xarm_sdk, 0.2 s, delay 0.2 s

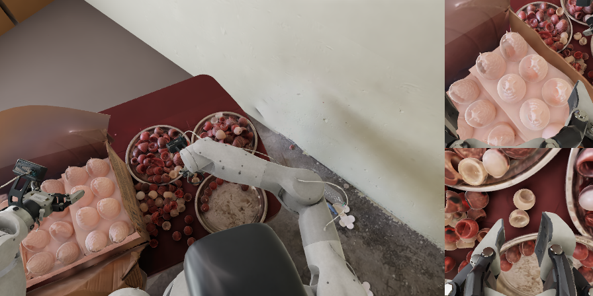R 466 99 72, 17 17 -97, 50 -86 -6, 35. L 360 439 342, 75 -30 -58, -39 -92 -2, 126. Camera 43 17 1169, 42 -3 -91, -9 -100 -1
right.set_servo_cartesian([466.0, 99.3, 72.5, -176.3, -13.5, 29.4])
right.set_gripper_position(239)
left.set_servo_cartesian([359.5, 438.7, 341.6, -178.3, -54.2, -24.0])
left.set_gripper_position(850)

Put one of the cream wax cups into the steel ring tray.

right.set_servo_cartesian([471.6, 100.7, 47.1, -176.3, -13.6, 29.5])
right.set_gripper_position(227)
